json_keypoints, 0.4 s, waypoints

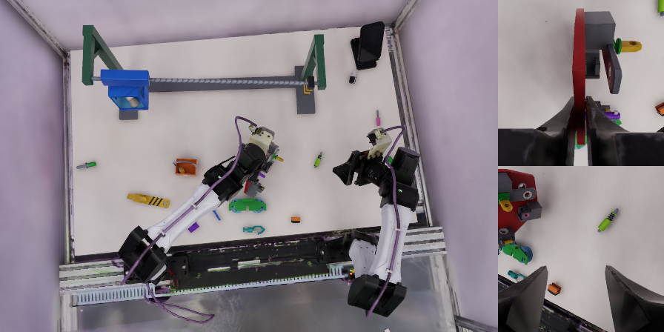R 239 -287 182, 62 49 -61, 19 -85 -49, 61. L 278 -32 158, 46 -43 -77, -57 -81 11, 8. Camera 40 21 1391, 19 -3 -98, -10 -99 1
{"right": {"points": [164.7, -345.0, 255.6, 231.6, -252.2, 201.5, 246.6, -320.9, 162.2]}, "left": {"points": [222.3, 19.8, 250.5, 270.0, -43.4, 159.2, 286.0, -20.7, 156.1]}}

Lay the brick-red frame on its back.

{"right": {"points": [145.1, -269.9, 232.2, 228.7, -182.4, 195.3, 242.8, -249.8, 154.2]}, "left": {"points": [228.0, 36.6, 272.8, 270.6, -44.9, 195.0, 281.0, -29.7, 187.3]}}
